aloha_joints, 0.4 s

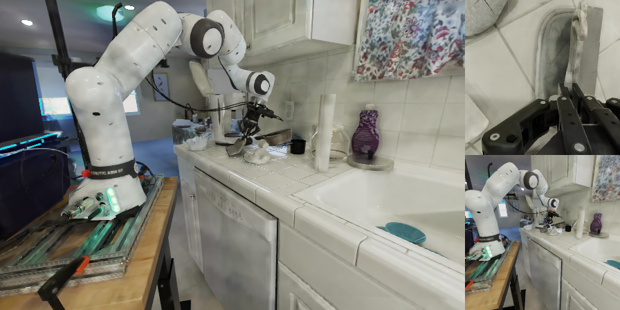R joints 15 47 29 -81 -9 103 -44, 472 415 69, -40 -5 -91, -92 4 40, 9. Camera 270 -620 289, 13 95 -28, 99 -15 -5
[0.264, 0.816, 0.512, -1.411, -0.161, 1.792, -0.764, 0.10]

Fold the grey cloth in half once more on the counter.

[0.293, 1.005, 0.529, -1.113, -0.120, 1.597, -0.832, 0.00]
